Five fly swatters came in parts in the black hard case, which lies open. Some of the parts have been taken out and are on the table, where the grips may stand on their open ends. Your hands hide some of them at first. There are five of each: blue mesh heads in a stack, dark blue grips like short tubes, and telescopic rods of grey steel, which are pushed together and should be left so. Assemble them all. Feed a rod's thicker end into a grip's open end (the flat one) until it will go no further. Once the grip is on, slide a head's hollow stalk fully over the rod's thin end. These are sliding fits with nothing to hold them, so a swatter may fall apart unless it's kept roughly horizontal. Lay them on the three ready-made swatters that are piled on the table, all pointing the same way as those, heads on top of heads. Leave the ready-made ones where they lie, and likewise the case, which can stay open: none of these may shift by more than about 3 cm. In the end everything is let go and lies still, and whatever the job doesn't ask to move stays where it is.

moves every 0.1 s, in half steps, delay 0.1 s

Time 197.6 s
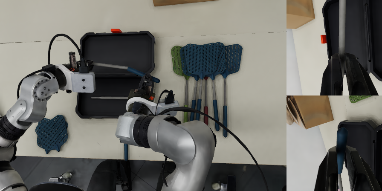C573 R469678309513550586477585454012e496622260 L433678319546572551484564425007e380654259

L504504494
L506504494
L506504492
L506504494
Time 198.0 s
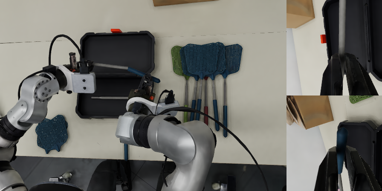C573 R469678309513550586477586453012e496622260 L434678318546572552485564424007e380654259

L508504494
L508504500500508498493
L508504504500512500493
L510502507498520500493
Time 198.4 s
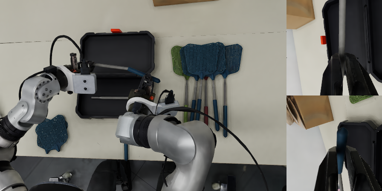C573 R469678309513550586477586453012e496622260 L434678318547572551484564425007e381654259

L513504511498522500494
L513502511498522500494
L513502511498522498494
L509502510498518500494
